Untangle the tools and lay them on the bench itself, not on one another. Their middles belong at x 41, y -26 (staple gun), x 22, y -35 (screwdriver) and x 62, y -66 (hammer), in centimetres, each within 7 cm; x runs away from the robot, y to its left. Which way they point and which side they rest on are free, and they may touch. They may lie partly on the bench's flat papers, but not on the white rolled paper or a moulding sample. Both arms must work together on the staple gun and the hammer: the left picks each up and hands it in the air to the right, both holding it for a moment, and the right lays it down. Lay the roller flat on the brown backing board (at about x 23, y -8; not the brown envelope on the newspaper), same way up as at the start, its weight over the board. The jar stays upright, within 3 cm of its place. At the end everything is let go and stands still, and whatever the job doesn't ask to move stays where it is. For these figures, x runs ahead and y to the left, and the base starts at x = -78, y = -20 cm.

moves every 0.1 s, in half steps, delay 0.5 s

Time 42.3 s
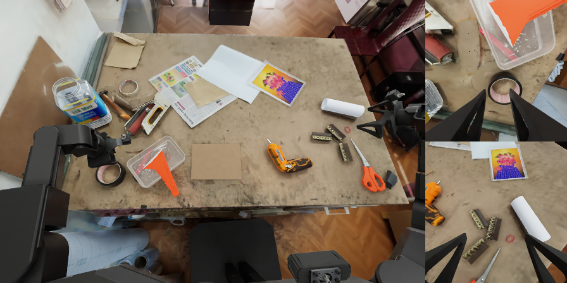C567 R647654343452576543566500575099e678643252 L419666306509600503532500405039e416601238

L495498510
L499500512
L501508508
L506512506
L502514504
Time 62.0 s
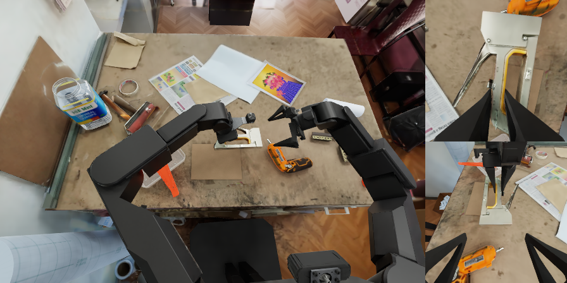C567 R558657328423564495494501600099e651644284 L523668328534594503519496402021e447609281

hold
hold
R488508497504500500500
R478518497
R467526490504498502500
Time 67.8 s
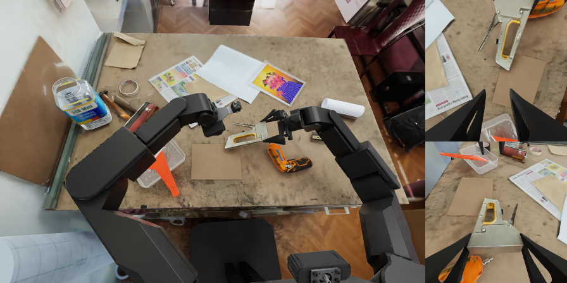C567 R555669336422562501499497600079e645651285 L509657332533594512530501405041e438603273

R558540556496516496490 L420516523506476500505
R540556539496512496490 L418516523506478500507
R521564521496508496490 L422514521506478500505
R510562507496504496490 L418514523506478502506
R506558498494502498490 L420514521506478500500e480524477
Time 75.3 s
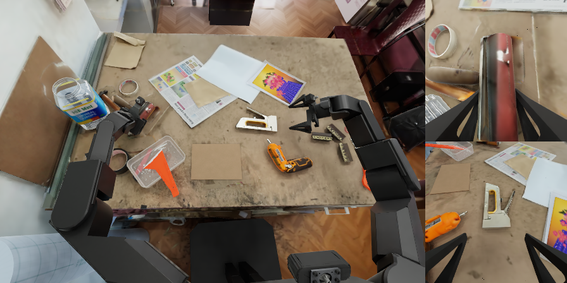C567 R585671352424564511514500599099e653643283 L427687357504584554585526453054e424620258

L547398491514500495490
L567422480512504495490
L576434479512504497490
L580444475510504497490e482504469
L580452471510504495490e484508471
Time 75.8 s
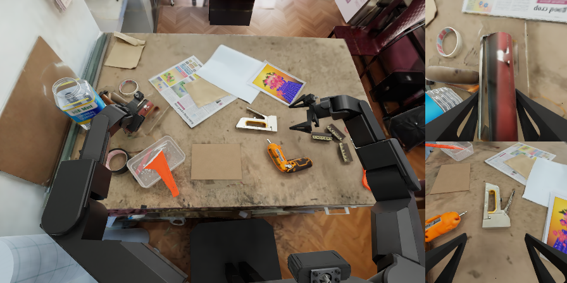C567 R585671352424564511514500599099e653643283 L428677354502587549585525453054e423616256

L578460471510504495490
L573472463506504498490
L570468467508504499490
L572464467508504499490
L570466467508502499490
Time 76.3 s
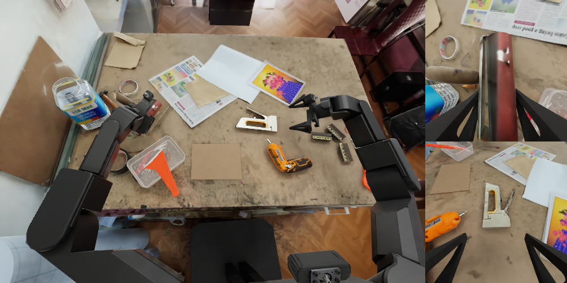C567 R585671352424564511514500599099e653643283 L441669348501586551586525455054e419615250

L570468467508502499490
L570468465508504499490
L574468467508504499490
L576468467508504499490e505516508
L580472467508506499490e509518517
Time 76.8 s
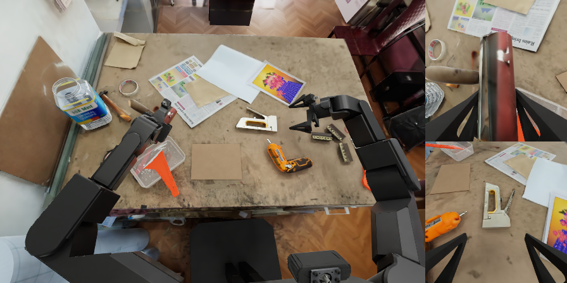C567 R585671352424564511514500599099e653643283 L457669340501586551587525457054e418617248

L588474468508506495490
L584474467508506497490
L580476467508506499490
L581486463506506498490
L581492463504506498490
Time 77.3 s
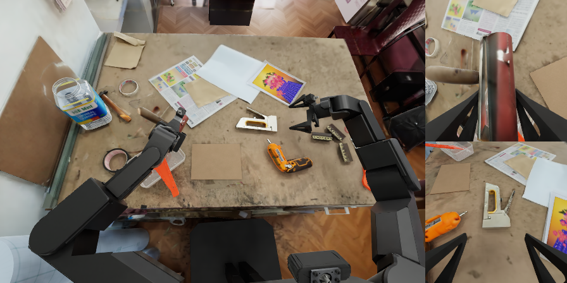C567 R585671352424564511514500599099e653643283 L469668330498586551588526460054e419619249

L581496463504506498490
L579496463504506498490
L577500463504506498490e541484555
L575502463504506498490e546478559
L570496467506508502490
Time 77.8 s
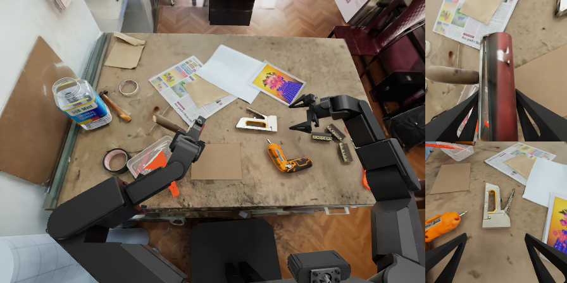C567 R585671352424564511514500599099e653643283 L485668323497585553589526462054e423623256

L572490473510506499490
L570496471506506498490
L547490481506508498490e547464543
L539490487506506498490e546454539
L531482492508502501490
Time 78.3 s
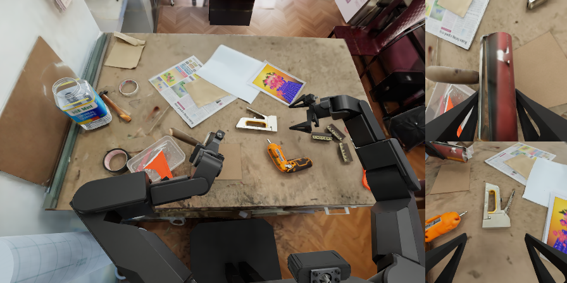C567 R585671352424564511514500599099e653643283 L501674313496586551589526462054e433624268

L541488491508504499490
L537490490506506498490
L524490494504504498490e533472522
L516488499506502498490e527470518
L518484499506504500490
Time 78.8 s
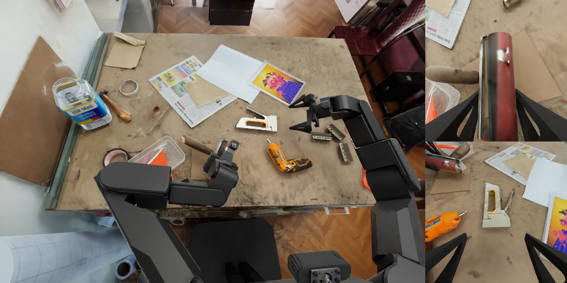C567 R585671352424564511514500599099e653643283 L512678307496586552589527463054e445623280

L520484501508504497490
L516486503508504497490
L514490499506502498490
L516492497e521486511
L516490497
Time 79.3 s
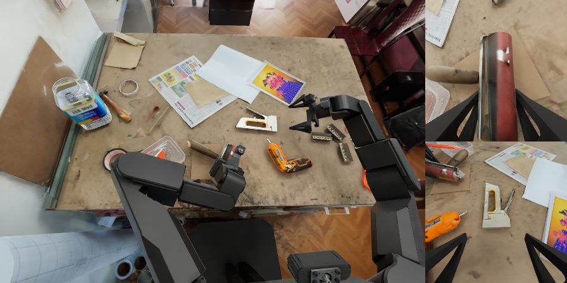C567 R585671352424564511514500599099e653643283 L517682304496586551589527463054e454622286

L510484501
L504480506
L504480506
L504480506
L502480506
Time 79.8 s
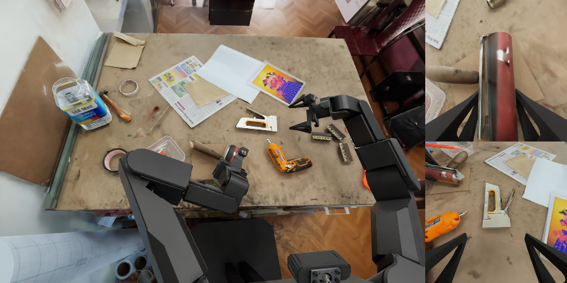C567 R585671352424564511514500599099e653643283 L520683303496584553589528463054e458622288

L504480506
L502484506
L502490504
L500494502
L500496500
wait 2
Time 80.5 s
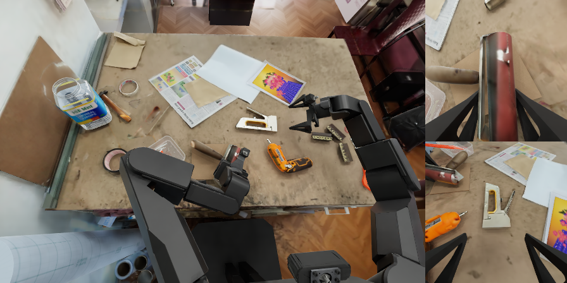C567 R585671352424564511514500599099e653643283 L520682303497584554588528462054e459621289

hold
L500508502498500500490
L500518502
L498524502496498500490
L494530498494496502490
L492530497496496502490
L492528497
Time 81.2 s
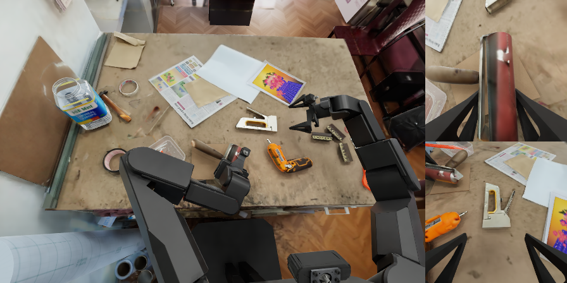C567 R585671352424564511514500599099e653643283 L521681304498584555588527462054e459621289

L492532495
L492532495496498504490
L492526495
L492520497
L494518496
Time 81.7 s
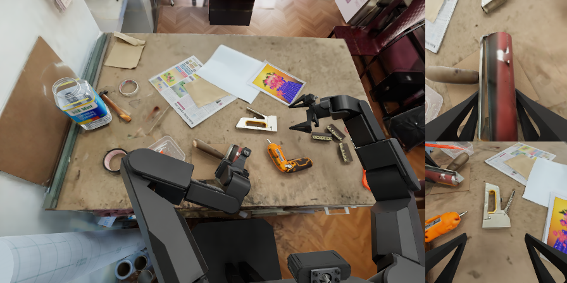C567 R585671352424564511514500599099e653643283 L522683304499584555588527461054e459623289

L494518496
L494516496
L494518496
L496514498498498502529
L496508498498500500529
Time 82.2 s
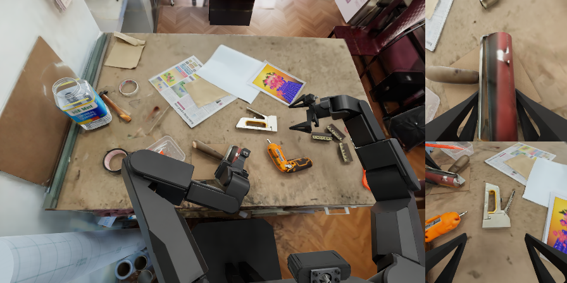C567 R585671352424564511514500599099e653643283 L521685304498584554588527461054e459625288

L498502500500500500527
L496504498498498500508
L498504496
L498504496
L498504498
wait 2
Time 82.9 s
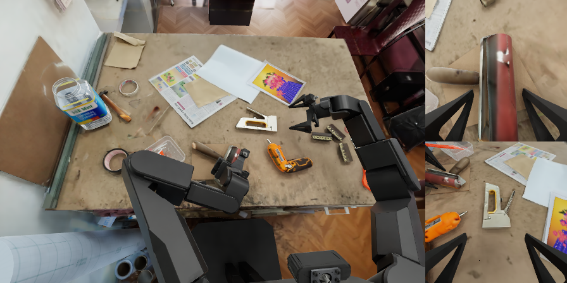C567 R585671352424564511514500599099e653643283 L521686304498584554588527462082e459626288

hold
hold
L500478500
L500456500
L502430504
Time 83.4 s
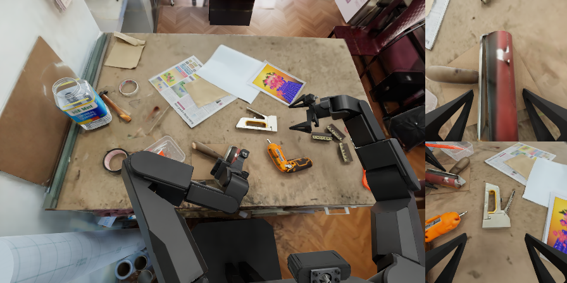C567 R585671352424564511514500599099e653643283 L521687304497584554588527462082e459626288

L505410508
L493412512506498498500
L481420513506494498500e483422487
L458444523510488497500
L450456535516484497500
L436482534510480497494
L437488538510480497494
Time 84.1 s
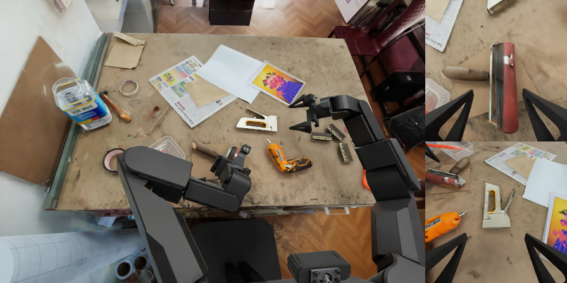C567 R585671352424564511514500599099e653643283 L520677304496585552589527462082e457618288

L433490542512476497494e456498467
L436500536510476497500e462504471
L436502532506478498500
L432502534508478499500
L432502536508476497495
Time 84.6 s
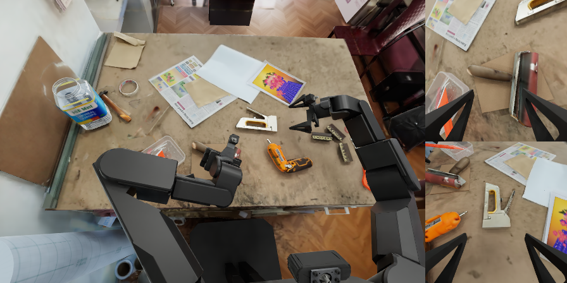C567 R585671352424564511514500599099e653643283 L509668310491582556593527476078e449610282

L436502536508476497495
L434502536508476497495
L434500536508478497500
L432502536508476497500
L432502536508476497500
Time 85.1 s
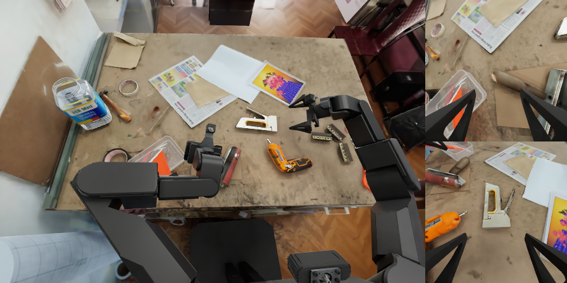C567 R585671352424564511514500599099e653643283 L493667319482577561597526496073e438612274

L434502536506478496494e479534477
L432502534508476497494e481536477
L428502535508474497495
L434502536508476497500
L431498538510476497500
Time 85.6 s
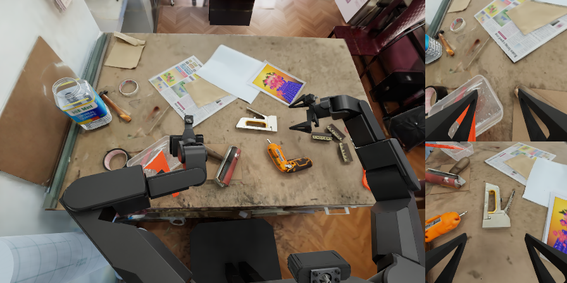C567 R585671352424564511514500599099e653643283 L477667328472572563596522517067e431617267

L432504534508476497500
L430504533506476496494
L432502534506476496494e499532492
L430500535508476497495e500536494
L434506536508476495500
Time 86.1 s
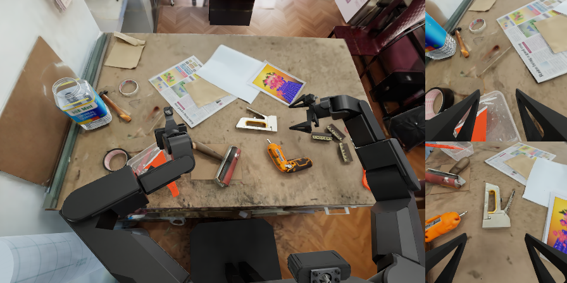C567 R585671352424564511514500599099e653643283 L461667336462568563592518536060e428623263

L438504536508478495500
L447502541508478495500
L449506539508478495495
L447508541508480495495
L445514539506480494500
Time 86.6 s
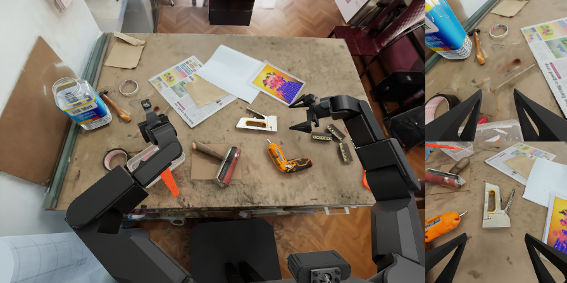C567 R585671352424564511514500599099e653643283 L443668344451565559583513555052e426630260

L446518535506480494500
L472518524502488496500e521528517
L483526519500492496500e519530513
L487532521502494496500
L489534521502494496500
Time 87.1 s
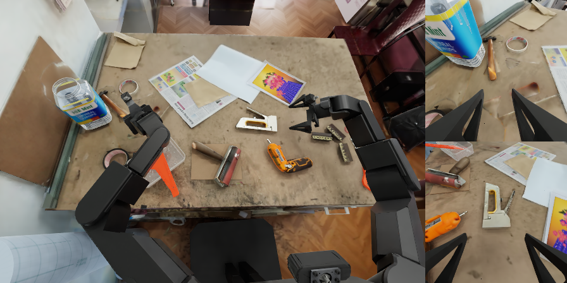C567 R585671352424564511514500599099e653643283 L427668352443561554572506570047e428635262

L495526516500496496500
L503522512
L505520512
L509522511
L511524509
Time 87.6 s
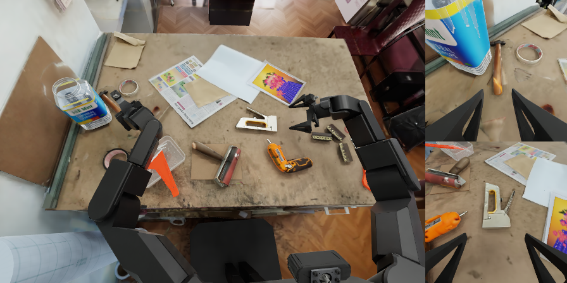C567 R585671352424564511514500599099e653643283 L417672357438560551564502576047e432640264

L513520511
L513520511
L513520511
L513516509
L516510507
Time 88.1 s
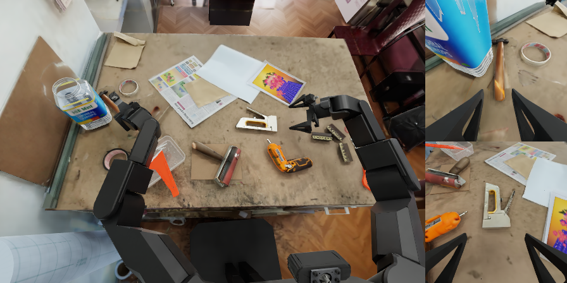C567 R585671352424564511514500599099e653643283 L414676358437560549563502578047e433643265

L517504509
L517502509
L519504509
L517504509
L516502507
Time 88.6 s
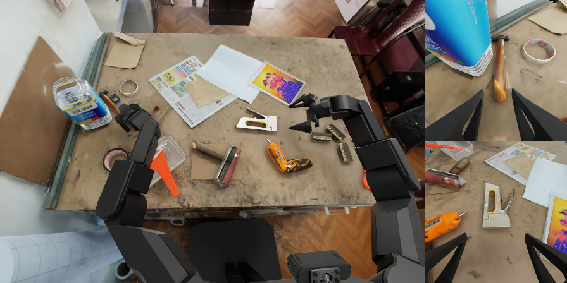C567 R585671352424564511514500599099e653643283 L413680359437560549563502578047e434644265

L506500502
hold
hold
L490512503
L484524505502502502500
L484528499
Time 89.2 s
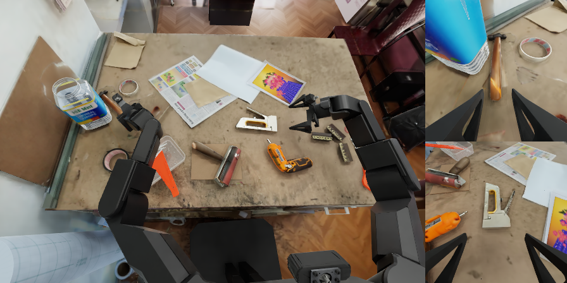C567 R585671352424564511514500599099e653643283 L415680360438561550564502577047e435645266

L490534497
L494524506
L494522506
L494520500
L494520498
L496518502
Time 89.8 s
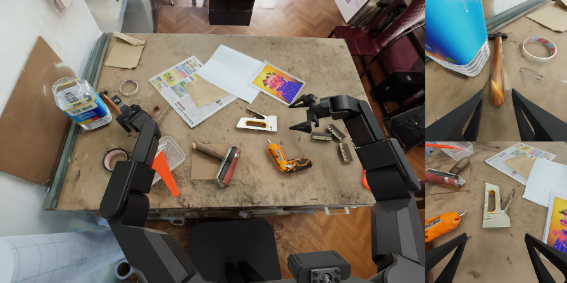C567 R585671352424564511514500599099e653643283 L413683361438560551564501577047e435647265

L498520504
L498520502
L496516500
L498510498
L500506500
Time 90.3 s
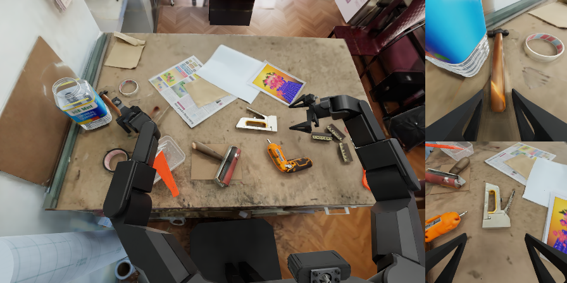C567 R585671352424564511514500599099e653643283 L411687362438560551564501577047e437648266

L500504500
L500504498
L502504498
hold
L502504500498500502460
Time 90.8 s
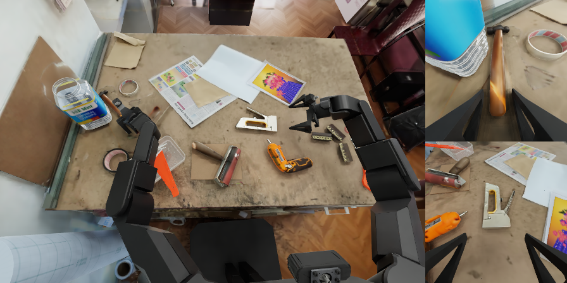C567 R585671352424564511514500599099e653643283 L410690362438560551564501577047e438649266

L502504500498500502460
L500502498500500502468
L496500498500500500476
L498502498498500500476
L498502498498500502476
L496500498
hold
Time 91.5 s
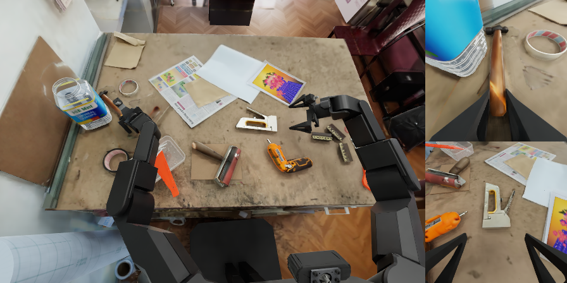C567 R585671352424564511514500599099e653643283 L411690363438559551564501576025e438649267

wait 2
L496502498
hold
L496502498
hold
R496498498 L502480500
R494496498 L506460502
R490494493500498500500 L511432509
R489492491500496500500 L515410515506504502490
R485492491500496498495 L523390520510510505490
R485488491500496498495 L531380520512516505490
R481484491500494500493 L547394513512528505490
R481484491 L560410506512538507490
R483486491502496498495 L568434498510544505490
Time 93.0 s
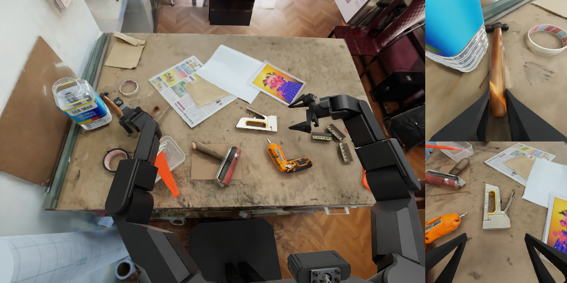C567 R584670352424564511515500599099e653643283 L412689361439563547563504577025e438648267

R479486489502492498500 L575452493510544505490
R479484491500494498495 L575466487508544503490e471508458
R476484492500496500500 L577476485506544500490e475510458
R475486488502494500495 L573466487508542501490
R475486486500492500500 L567452488510542501490
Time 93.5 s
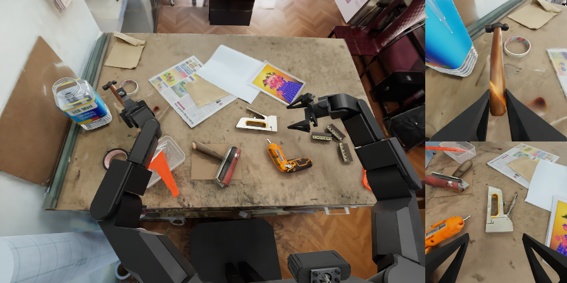C567 R581668351424565509512501599090e653642284 L423674362449563559577503564025e432641263

R475484488500492500495 L565448488512540499490
R475484490502494498500 L565456486510540499490
R477486488502494498495 L569464484508542501490
R477486486500494500500 L569462484508542501490
R477484488500494500495 L567460484508540499490
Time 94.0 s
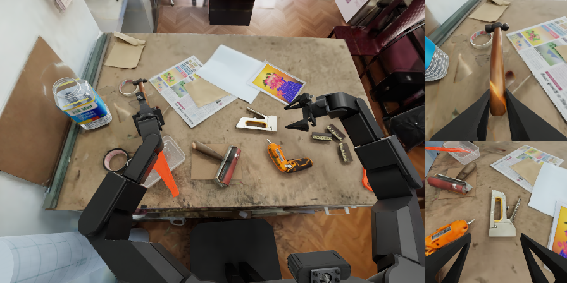C567 R578666349425566507509501600083e652641284 L441674358474564572595504530025e426642255

R475486488502494498500 L567462484508540499490e491498485
R475486488502494500495 L567462484510540499490e495500490
R475486488500494500500 L567462486510538499490
R477486488500494500495 L567460486508540499490
R475484488502494498500 L567462486508540499490
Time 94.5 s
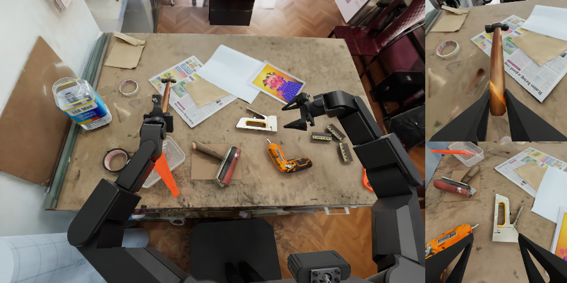C567 R574663347425566504506501600075e651639286 L459671355503563577600503494025e422641249

R475484488500494498495 L565458492508538499490
R475484486500492500500 L569454494508540497490
R475484488502494500495 L568454496508540497490
R477486488502494498500 L574458497508540497490
R477486486500494498495 L576458497508540497490
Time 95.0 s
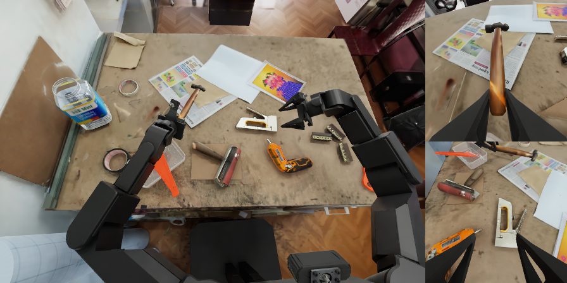C567 R570660345426567502504500600068e650638287 L476671349531564571591502458025e422641248

R475484488500494500500 L574458497508540497490e525500540
R477486488502494500495 L574460497508540497490e529500544
R477488488500494500500 L574454499508538495490
R477486486500494500495 L572450499508538495490
R477486488500494498500 L570454499506538496490
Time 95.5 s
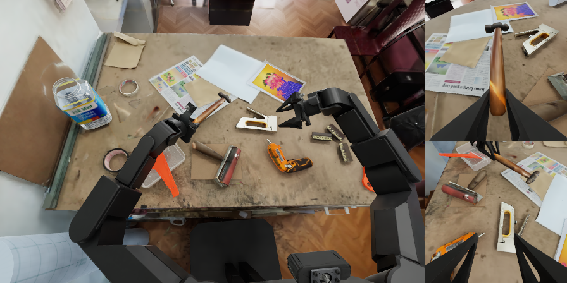C567 R566658343427568500500500600061e649636288 L492669344554563555570502429025e424640253

R483488489502494498500 L548464503504522496490
R484490493 L542464505506518496490
R488494493 L538466498506522496490
R486494493500496500500 L542462501506522494490
R486494493e496484506 L542460503506518494490
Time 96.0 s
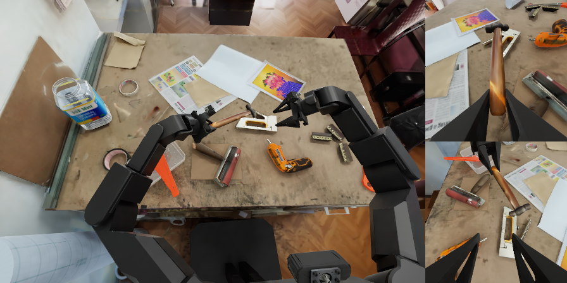C567 R563655341427568498498501600053e647635289 L509668339571563532540501409025e430640262

R488492493500496500495e498482506 L532464502506514496490
R494494498 L526464504506512496490
R494496496 L526464504506512494490
R496498496 L528462504506512494490
R494496496 L526464504506510496490
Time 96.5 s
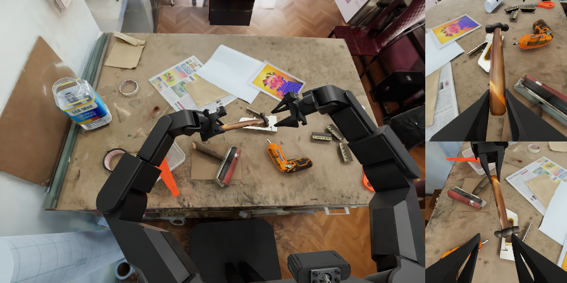C567 R560654340428569497496500600052e646634290 L518667337576563518523501403025e436640269

R494496496 L524462504506510496490
R494496496 L524462502506512496490
R494496496 L520464503504508494490
R494496496 L516464505504502494490
R496496496 L510466505506502496490
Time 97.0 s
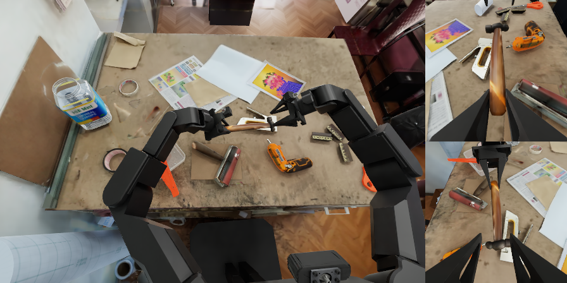C567 R559653340428569496495500600047e646632291 L522667337577563511514501401025e440639273

R496498498 L510466503506502496490
L508466505506502496490
L508468503506502496490
L508472503506502496490
L506482498
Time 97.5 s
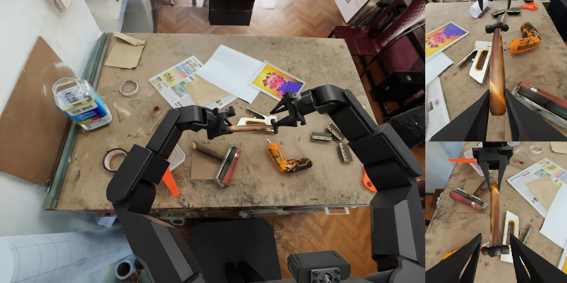C567 R559653340428569496494500600047e646632291 L525667336578563508510500400025e442638275

L504488498
L502490500
L502492502
L500494502
hold
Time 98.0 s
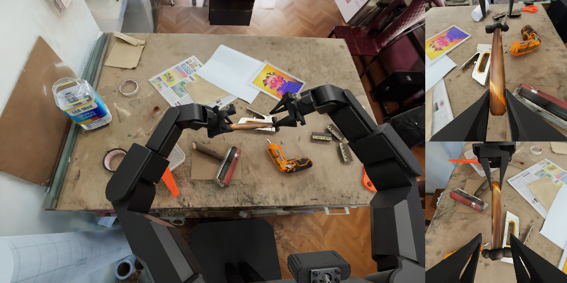C567 R559653339428569496494500600047e646632291 L525664337578562509509502400025e442637275

hold
hold
hold
R490510499496500500500
R480522499494500500500
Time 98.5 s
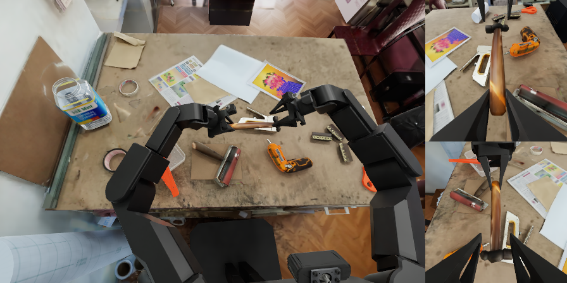C567 R559653339428569496494500600047e645632291 L525663337579561509509503400025e442637275

R472532498492498499500
R476534500492500499500
R486536503492502499500
R492536501
R492530501
R492528499
R496522500
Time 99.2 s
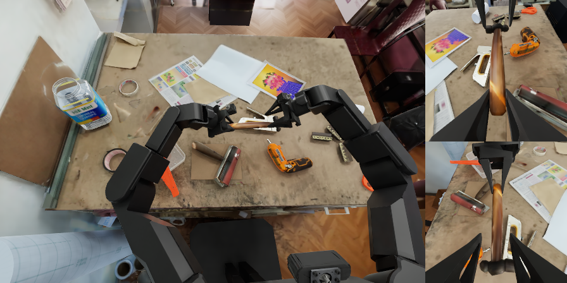C567 R554654339428569493492502600047e643633293 L525663337579561509509503400025e442637275

R496520500
R494522502
R492524499
R492524499
R500520502
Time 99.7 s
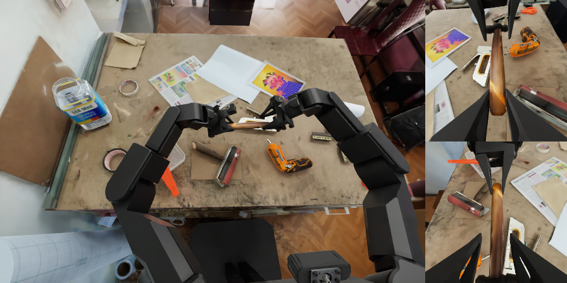C567 R550658338428569492492504600047e640635294 L525663337579561509509503400025e442637275

R502514502
R504512502
R504512502
R506512502
R504512502
